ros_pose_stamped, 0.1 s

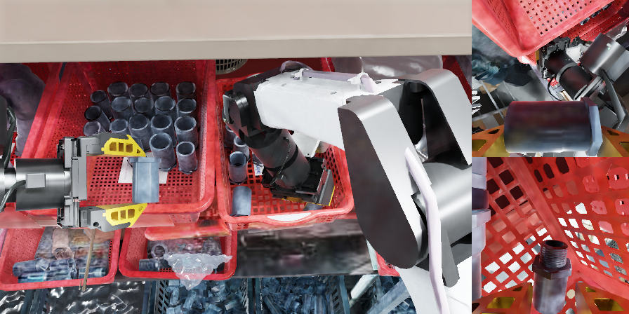R 370 -124 39, -5 -48 -88, -42 -79 45, 29. L 312 131 198, 28 -86 -43, 83 0 55, 56. Camera 50 14 616, 58 -2 -82, -3 -100 0
right_pose: {position: {x: 0.3702, y: -0.1242, z: 0.0393}, orientation: {x: 0.945, y: -0.212, z: 0.028, w: 0.245}}
right_gripper: {position: 0.0294}
left_pose: {position: {x: 0.3123, y: 0.1310, z: 0.1980}, orientation: {x: 0.690, y: 0.489, z: -0.155, w: 0.511}}
left_gripper: {position: 0.0560}

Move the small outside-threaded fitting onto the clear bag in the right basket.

right_pose: {position: {x: 0.3701, y: -0.1257, z: 0.0370}, orientation: {x: 0.945, y: -0.214, z: 0.028, w: 0.245}}
right_gripper: {position: 0.0293}
left_pose: {position: {x: 0.3123, y: 0.1310, z: 0.1982}, orientation: {x: 0.690, y: 0.489, z: -0.155, w: 0.511}}
left_gripper: {position: 0.0450}
